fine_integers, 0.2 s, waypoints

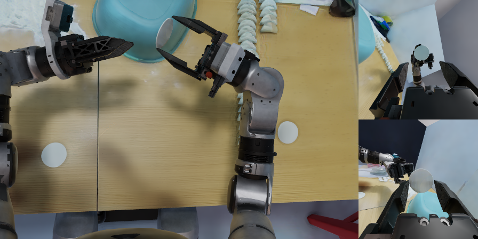R 340 -69 209, 42 90 12, 85 -44 28, 49. L 335 7 198, 17 -95 26, -30 20 93, 65. Camera 147 -3 703, 13 -15 -98, -3 -99 15
34042,-6899,20878,-13319,-11444,-18098,4922,33472,659,19760,13131,-549,3776,6457

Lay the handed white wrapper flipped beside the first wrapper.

34331,-5311,21517,-12411,-11784,-18130,4804,33909,-107,20833,12795,-431,3617,6560
